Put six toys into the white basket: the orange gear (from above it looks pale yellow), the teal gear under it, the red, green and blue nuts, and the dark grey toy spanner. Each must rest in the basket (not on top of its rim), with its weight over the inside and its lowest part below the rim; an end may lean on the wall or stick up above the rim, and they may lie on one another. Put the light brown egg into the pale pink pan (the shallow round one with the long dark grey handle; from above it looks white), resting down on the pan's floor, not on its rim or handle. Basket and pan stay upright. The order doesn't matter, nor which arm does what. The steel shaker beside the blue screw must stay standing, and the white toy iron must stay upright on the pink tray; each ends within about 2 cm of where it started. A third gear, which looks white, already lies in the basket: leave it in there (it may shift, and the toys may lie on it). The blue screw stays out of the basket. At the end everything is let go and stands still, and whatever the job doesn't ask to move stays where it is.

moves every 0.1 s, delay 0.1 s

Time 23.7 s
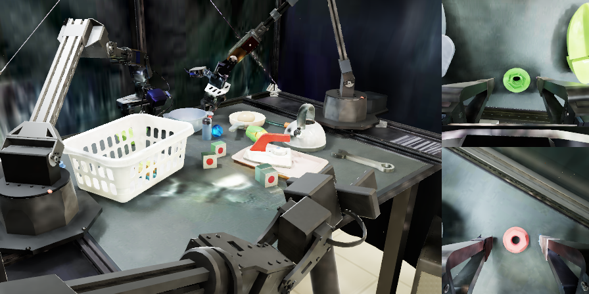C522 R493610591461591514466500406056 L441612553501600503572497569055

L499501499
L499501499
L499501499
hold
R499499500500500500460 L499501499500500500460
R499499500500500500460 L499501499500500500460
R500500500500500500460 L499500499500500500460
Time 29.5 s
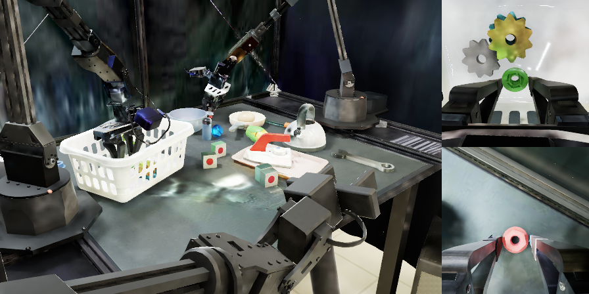C522 R493610591461591514465499406032 L446607479508600498552497585032

L499498500500500500505
L500482507502500499500
L501466513504499499500
R501484498500500501490 L498444515504497499500
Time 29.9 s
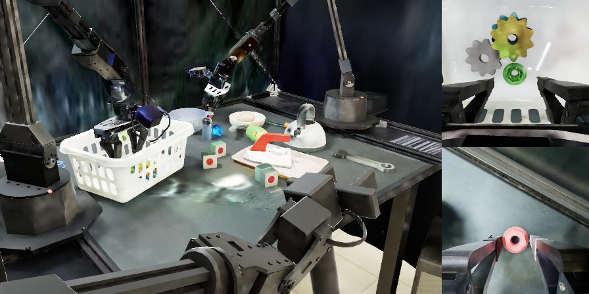C522 R493610591461591514465499406032 L446604480509600499552497585056

R501468496500500502490 L493430512502495499500
R496445489500499504490 L484421509501489500500
R492430481500498506490 L476418507500483501500
R485427466499496507490 L467428507500474502500
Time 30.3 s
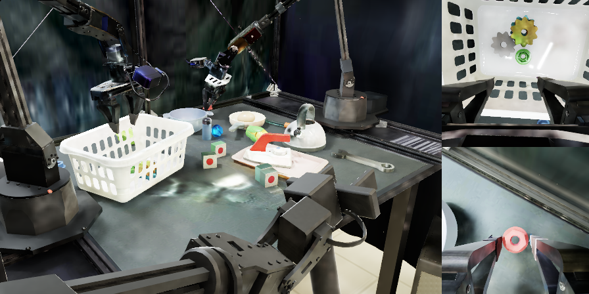C522 R493599590460590514464499407032 L445581484509600501545495589056

R480430456497495507490 L461440508500467502500
R472444448496495506490 L456469511499460503500
R467456445495495505490 L453491514497457503500
R462462441495495506490 L451518509496455504500
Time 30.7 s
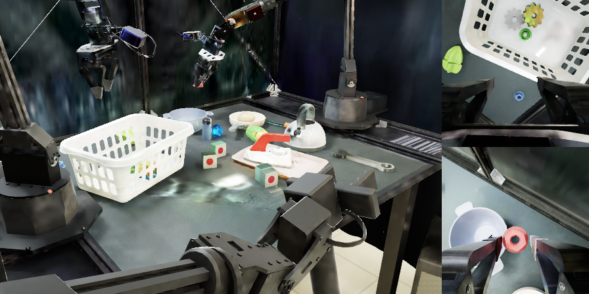C522 R484577576452587509470493405032 L433564487506600503504497600056

R459465439495495506490 L450535503495455504500
R458467437495494508490 L450548500496455503500
R458470436494494508490 L450552499497455503500
R459473433494494509490 L452557495498457503500
